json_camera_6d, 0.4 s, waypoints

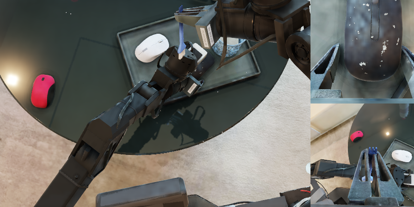R 48 -153 689, -79 -20 58, 55 -64 54, 6. L 93 -86 1110, 40 -26 88, 75 65 -15, 77. Camera 1081, 0 -23 -97
{"right": {"position": [0.048, -0.153, 0.689], "rotation": [-0.263, -0.746, -0.612, 0.555, -0.636, 0.537], "gripper": 0.006}, "left": {"position": [0.093, -0.086, 1.110], "rotation": [0.532, -0.716, -0.452, 0.748, 0.648, -0.146], "gripper": 0.077}}

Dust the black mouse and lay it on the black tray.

{"right": {"position": [0.047, -0.152, 0.690], "rotation": [-0.263, -0.746, -0.611, 0.554, -0.636, 0.538], "gripper": 0.000}, "left": {"position": [0.083, -0.095, 1.071], "rotation": [0.531, -0.715, -0.454, 0.745, 0.650, -0.152], "gripper": 0.078}}
